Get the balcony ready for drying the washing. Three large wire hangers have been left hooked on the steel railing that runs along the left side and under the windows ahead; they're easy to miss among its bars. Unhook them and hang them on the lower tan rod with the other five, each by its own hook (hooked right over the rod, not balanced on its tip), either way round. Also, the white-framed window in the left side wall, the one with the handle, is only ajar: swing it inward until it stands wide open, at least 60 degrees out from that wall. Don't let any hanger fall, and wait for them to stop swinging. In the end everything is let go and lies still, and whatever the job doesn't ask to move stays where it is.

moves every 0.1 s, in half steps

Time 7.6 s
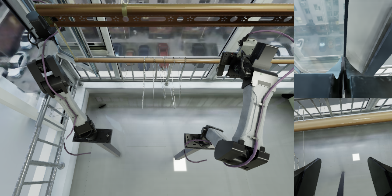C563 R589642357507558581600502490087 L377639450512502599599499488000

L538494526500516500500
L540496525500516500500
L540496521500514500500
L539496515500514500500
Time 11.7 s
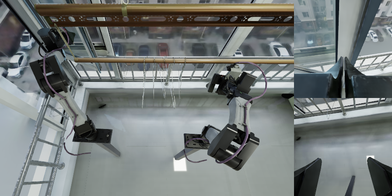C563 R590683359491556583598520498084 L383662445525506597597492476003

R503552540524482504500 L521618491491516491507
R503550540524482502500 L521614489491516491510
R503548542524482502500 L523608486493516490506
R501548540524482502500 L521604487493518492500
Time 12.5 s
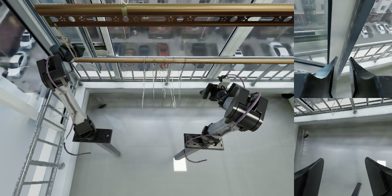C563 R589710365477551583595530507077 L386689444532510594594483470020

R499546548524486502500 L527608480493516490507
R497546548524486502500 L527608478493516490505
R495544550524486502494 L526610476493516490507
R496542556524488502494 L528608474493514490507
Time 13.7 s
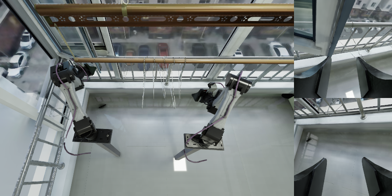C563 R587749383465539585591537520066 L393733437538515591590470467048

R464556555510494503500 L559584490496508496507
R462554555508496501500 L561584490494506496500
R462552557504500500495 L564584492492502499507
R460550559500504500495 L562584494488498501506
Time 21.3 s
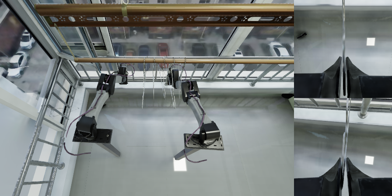C563 R545794443482567572598514512005 L443798443501581558600501497005

R498498500500500502493 L504496504502500498493
R504500502 L504496504
R506500502 L504496504
R506498502 L504494504
R506494506 L504490506500500500498
R507488508498502498498 L505486508
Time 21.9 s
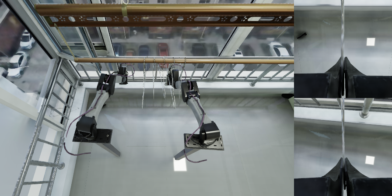C563 R545794442481567572598514513002 L443798443501581559600501497002

R507476512496500498498 L505474512496498498498
R507464518494500498498 L507462516492498499498
R509452519492498499498 L509450519490498499498
R509442521490498499498 L509442521490496499498
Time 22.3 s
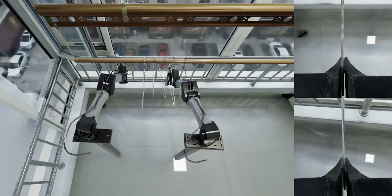C563 R545794442481569570598514513002 L444796444500583556600501497002

R507432522492496499498 L511438517494496498498
R508420524494496498498 L513432519496494498498
R510406523498494500498 L517418521500494498498
R514396525502492500498 L520404523502492498498
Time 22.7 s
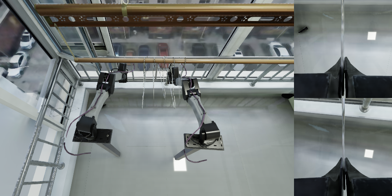C563 R545790441481573566598513514003 L443793442499586551600502498002

R514398531506494502498 L522402525506492498498
R514404535508494501498 L520406533510492497498
R510420535510496501498 L518424535510492497498
R508430534510496501498 L518440533510494497498
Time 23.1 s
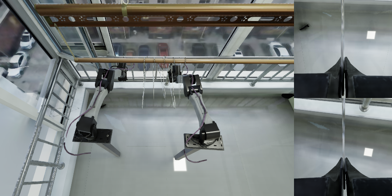C563 R546785441480574564598514515003 L443786442498586551600502501002

R508434534510498501498 L518450529510496497498
R506436536510498503498 L518450529510496497498
R506436536510498503498 L518450529510496497498
R506436536510498503498 L518446535512496497498
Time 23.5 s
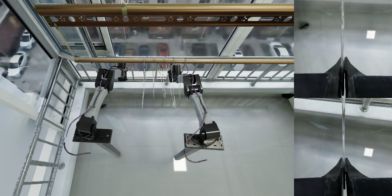C563 R546784441479574564598514516003 L443786442498586550600501502002

R506440534510498501498 L518448535510498499498
R504448530510500501498 L516460527508498499498
R501468520506500500498 L509480513
R498492504 L502496504
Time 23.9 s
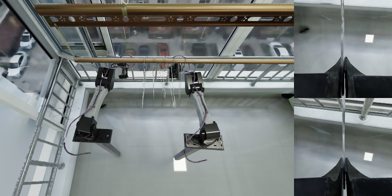C563 R547776446478570568598514517003 L446781445498584554600501503002

R500510496 L498496504
R500512494 L498498504
R500512494 L498498504
R500512496 L498498504
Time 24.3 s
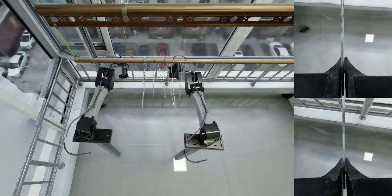C563 R547775446478570568598514517003 L446780445498585553600501503002

R500512496 L498500504
R500512496 L498500504
R500510496 L498500504
R500510496 L498500504
R500510496 L498500504
R500510496 L498500504
R500510496 L498502504
R500510496
R500510496
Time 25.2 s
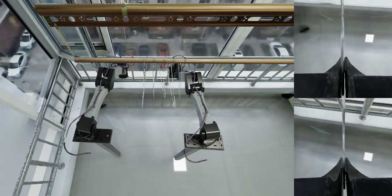C563 R547775446478570568598514517003 L446780446498585553600501503002

R502508496
R502508496 L500504500
R502506498 L500504500
R500504498 L500504500
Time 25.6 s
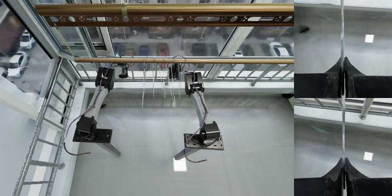C563 R547776446478571567598514517003 L446780446498584554600501503002

R500504500 L500504500
L500504500
L500504500
L500504498
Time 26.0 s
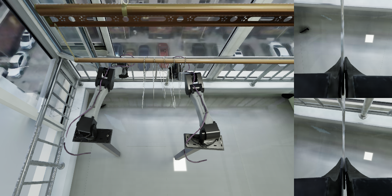C563 R547777445478571567598514517003 L446780446498584554600501503002

L500504500
R506496496502498500498 L502504494
R511494489502496498498 L505502490502498500498
R532500470511490491498 L518506471506490500498
R553496460521484487498 L531504452510484501498
R551466485529484490498 L535494454508486501498
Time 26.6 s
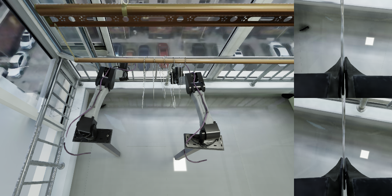C563 R552785435479573566597509520003 L446784440494583555600502507002

R547456487533486490498 L545488461518486501498
R535450490540488491498 L544486467528482500498
R522438497543488491498 L531490462528480502498
R512426497540494495498 L525488450524484504498
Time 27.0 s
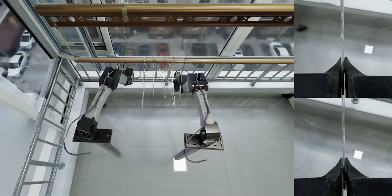C563 R558791422481571568597503524003 L453786433489576564599503513002

R508416493536500498498 L518482445522488506498
R507412485532504500498 L512472441523490508498
R509412481530510498498 L512462443524492506498
R512418475526514498498 L512458441522494506498
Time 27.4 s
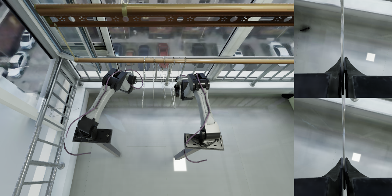C563 R560789410483568571597500523003 L456787422485569570599506516002

R514424471524516498498 L512458439520494507498
R518426469522520499498 L510456439518494507498
R520426469522520499498 L508456435518494507498
R520426469520520499498 L505456431517494507498
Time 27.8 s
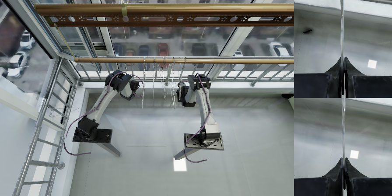C563 R564788397490569572599497516003 L458783412482562577598508516002

R524424470520520501498 L501454432515494507498
R528424470518520501498 L499452430513494507498
R534424470518520501498 L497452430510494505498
R542424471516520501498 L497450430510494505498
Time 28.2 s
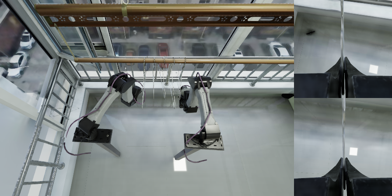C563 R567784384496570572599496510003 L460777401481556581598509517002

R550424471516520503498 L495452428508494505498
R556424472514520503498 L493454426509494507498
R558420472514518503498 L491454424507496508498
R554418472512514503498 L487454423507496508498
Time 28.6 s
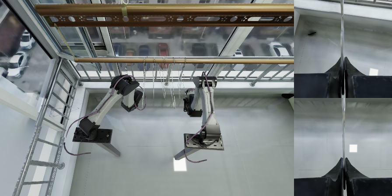C563 R574780376502570571600496501003 L462772393481552583598509517002

R552418472512512503498 L485456423507496510498
R550418473510508505498 L483456423507496510498
R546416471510504505498 L483456421507496510498
R544416471510502505498 L479456421505496510498
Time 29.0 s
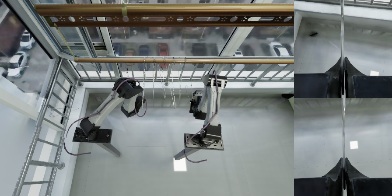C563 R585772366508572569600498491003 L464765381483547586598509515002

R542412471510500505498 L477456421507496510498
R540412471510498505498 L473456422507496510498
R538410471510498503498 L469458420507496512498
R536412468510496503498 L467456422507498514498
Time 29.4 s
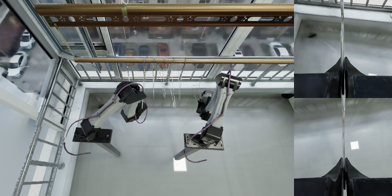C563 R593762361511570570599499486003 L466759372485543589599507513002

R529418460508496505498 L463454422507498516498
R527424454506496506498 L455456421505498518498
R528416444507496508498 L450448413507502522498
R532406436509496507498 L446440405510504523498
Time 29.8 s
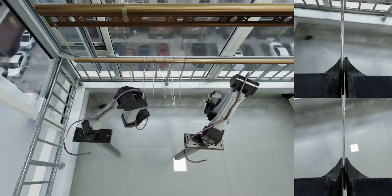C563 R604748354515566573598500480003 L471750360492538592600501508002

R533396428515498509498 L444428406514508525498
R527398424517496509498 L442420412516508527498
R511406421519492513498 L435412424516508529498
R497410422521490515498 L425408433516510533498
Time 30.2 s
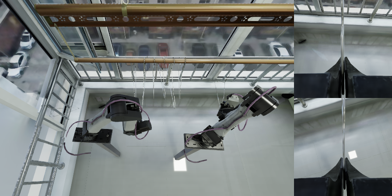C563 R619729343524557579596499471003 L476737346502532595600496499002

R483414421523490516498 L418404441514510535498
R467418420525488518498 L412402448517512539498
R451422421529488520498 L409400456515512541498
R447416429535490520498 L411394462517512541498
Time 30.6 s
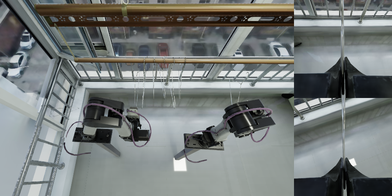C563 R625716329531548582594500465003 L477723336511530595599493491002

R442402444541488513498 L412388472515510539498
R437390456545488509498 L416384478515510537498
R421384481542482505498 L411386488513508537498
R410380502540480503498 L410396496511506537498
